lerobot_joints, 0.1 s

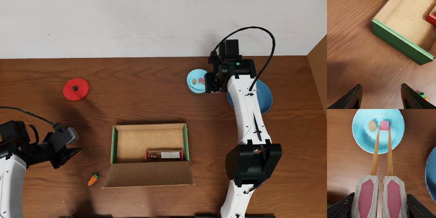R joints 2 122 121 -69 -2 -2, 490 -240 185, 34 3 -94, 6 -100 -1, 50. L joints 24 79 59 -61 40 75, 273 261 161, 38 -52 -77, -80 -59 1, 39. Camera 78 -32 896, 41 -2 -91, -2 -100 1
{"right_j1.pos": 1.6, "right_j2.pos": 121.9, "right_j3.pos": 121.3, "right_j4.pos": -68.8, "right_j5.pos": -1.6, "right_j6.pos": -1.7, "right_grip.pos": 54, "left_j1.pos": 24.4, "left_j2.pos": 79.2, "left_j3.pos": 58.9, "left_j4.pos": -61.5, "left_j5.pos": 40.4, "left_j6.pos": 75.1, "left_grip.pos": 43}

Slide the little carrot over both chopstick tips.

{"right_j1.pos": 1.7, "right_j2.pos": 121.6, "right_j3.pos": 121.3, "right_j4.pos": -68.7, "right_j5.pos": -1.2, "right_j6.pos": -1.7, "right_grip.pos": 51, "left_j1.pos": 24.4, "left_j2.pos": 79.2, "left_j3.pos": 58.9, "left_j4.pos": -61.5, "left_j5.pos": 40.4, "left_j6.pos": 75.1, "left_grip.pos": 43}
